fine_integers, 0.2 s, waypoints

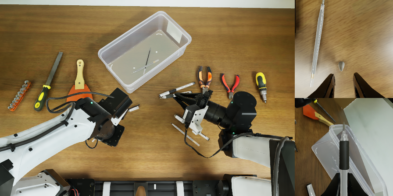R 276 -104 140, 49 86 -15, 60 -21 77, 10. L 172 117 42, 1 0 -100, -40 -91 -1, 22. Camera 39 -1 747, 36 -1 -93, 1 -100 1
27592,-10383,14022,-12980,-19092,-19723,1014,17235,11653,4204,-30685,6465,-191,2223

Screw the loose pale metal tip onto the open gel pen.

27565,-10365,14033,-12974,-19092,-19723,0,17419,11966,3014,-30659,6510,-96,2236
